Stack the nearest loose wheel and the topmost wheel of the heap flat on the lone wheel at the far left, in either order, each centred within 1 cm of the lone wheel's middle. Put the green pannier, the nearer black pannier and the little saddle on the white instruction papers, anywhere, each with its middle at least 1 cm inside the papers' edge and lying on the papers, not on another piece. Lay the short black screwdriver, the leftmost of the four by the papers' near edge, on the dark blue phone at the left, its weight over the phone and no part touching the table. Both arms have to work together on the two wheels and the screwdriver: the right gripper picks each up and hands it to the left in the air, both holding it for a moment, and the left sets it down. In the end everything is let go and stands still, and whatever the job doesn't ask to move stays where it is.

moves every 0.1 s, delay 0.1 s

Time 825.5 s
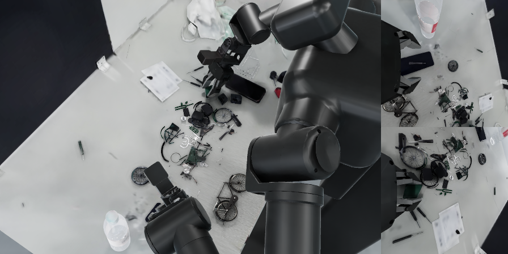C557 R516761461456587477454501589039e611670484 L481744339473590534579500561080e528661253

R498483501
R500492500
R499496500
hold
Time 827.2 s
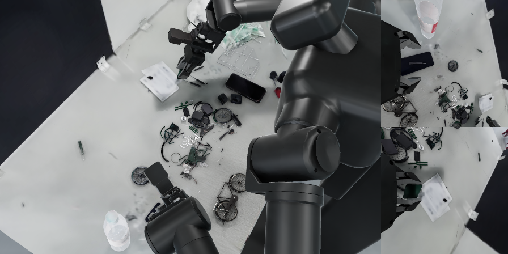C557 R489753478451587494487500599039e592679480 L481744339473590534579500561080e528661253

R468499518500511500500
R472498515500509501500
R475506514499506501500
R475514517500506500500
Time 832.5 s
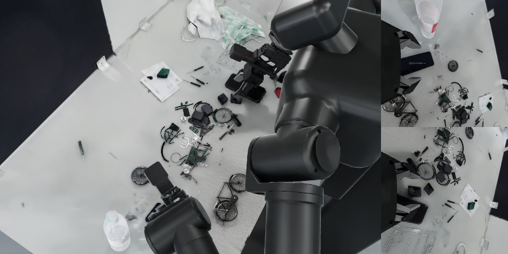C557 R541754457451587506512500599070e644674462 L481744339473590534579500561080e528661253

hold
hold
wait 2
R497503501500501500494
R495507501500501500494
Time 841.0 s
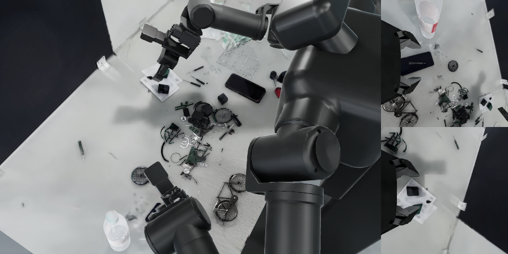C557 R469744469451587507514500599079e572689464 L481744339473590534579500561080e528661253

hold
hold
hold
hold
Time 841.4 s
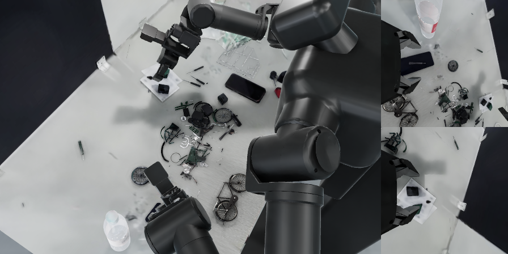C557 R468744469451587507514500599079e571689464 L481744339473590534579500561080e528661253

hold
hold
hold
hold
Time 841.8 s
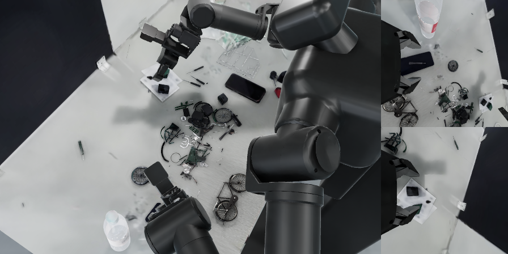C557 R468744469451587507514500599079e571689464 L481744339473590534579500561080e528661253

hold
hold
hold
hold
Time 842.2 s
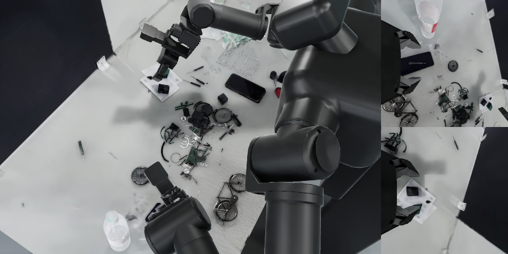C557 R468744469451587507514500599079e571689464 L481744339473590534579500561080e528661253

done
